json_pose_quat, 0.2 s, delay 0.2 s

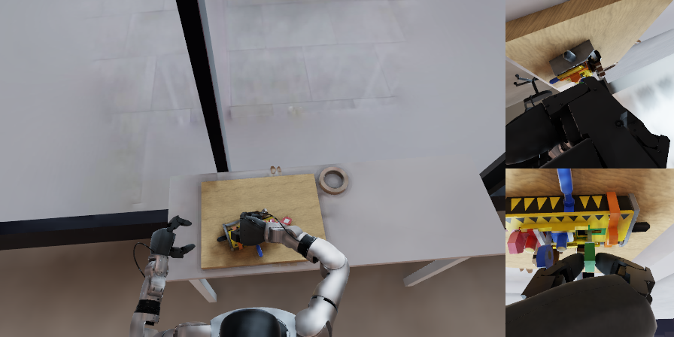R 335 16 117, 52 20 -83, -30 95 5, 11, tips -10 68 124, -10 87 122, -47 34 57. L 308 190 153, 28 -88 -39, 90 11 42, 55, tips 30 44 122, 32 109 127, 51 33 44. Camera -41 -21 1173, 49 0 -87, -3 -100 -2
{"right": {"position": [0.335, 0.016, 0.117], "rotation": [0.282, -0.138, 0.947, 0.066], "gripper": 0.011, "thumb": [-0.010, 0.068, 0.124], "index": [-0.010, 0.087, 0.122], "middle": [-0.047, 0.034, 0.057]}, "left": {"position": [0.308, 0.190, 0.153], "rotation": [0.511, 0.634, 0.541, -0.213], "gripper": 0.055, "thumb": [0.030, 0.044, 0.122], "index": [0.032, 0.109, 0.127], "middle": [0.051, 0.033, 0.044]}}

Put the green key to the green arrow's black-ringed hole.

{"right": {"position": [0.334, 0.021, 0.117], "rotation": [0.283, -0.135, 0.947, 0.075], "gripper": 0.000, "index": [-0.010, 0.088, 0.122]}, "left": {"gripper": 0.060, "index": [0.032, 0.108, 0.127]}}
